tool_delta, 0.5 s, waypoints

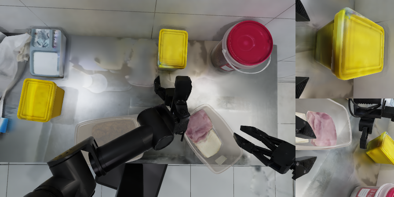R 369 559 -86, -52 72 45, 79 21 58, 37. L 131 671 151, 0 66 75, 100 0 -1, 103. Camera 699, 4 100 7, 100 -4 0

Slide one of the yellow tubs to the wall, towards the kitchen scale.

R500500500500500500499 L518498540500500499500
